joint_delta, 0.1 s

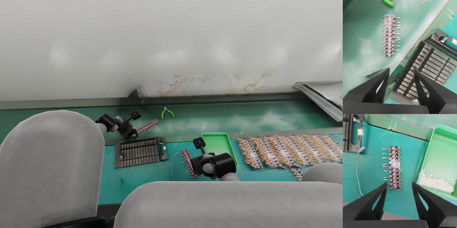R joints 37 16 -23 -142 -19 77 -8, 352 -80 76, 42 14 -90, 32 -95 0, 59. L joints -8 41 -16 -92 -4 35 -50, 532 266 72, 29 -35 -89, -77 -64 1, 59. Torso joints 705. Base. Camera 63 59 709, 70 -1 -72, 0 -100 1

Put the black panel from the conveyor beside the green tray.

R500500498500500501498501 L500500500500500500500501 B500500500
